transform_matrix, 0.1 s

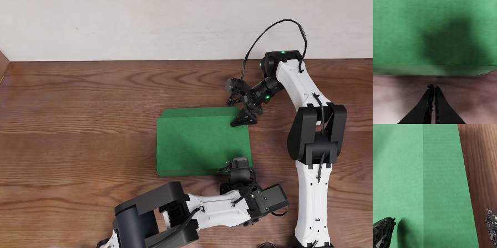R 436 -104 103, -18 70 -69, 97 0 -25, 92. L 230 -97 38, 67 1 -74, 3 -100 2, 0. Camera -13 41 818, 50 1 -87, 0 -100 -1
right matrix: 0.171 0.968 -0.183 0.436 0.716 0.005 0.698 -0.104 0.677 -0.250 -0.692 0.103; gripper: 0.092
left matrix: 0.742 0.031 0.669 0.230 0.036 -0.999 0.006 -0.097 0.669 0.020 -0.743 0.038; gripper: 0.000

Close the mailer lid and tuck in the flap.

right matrix: 0.210 0.962 -0.176 0.432 0.691 -0.019 0.722 -0.103 0.692 -0.273 -0.669 0.106; gripper: 0.093
left matrix: 0.728 0.039 0.685 0.237 0.031 -0.999 0.024 -0.094 0.685 0.004 -0.728 0.040
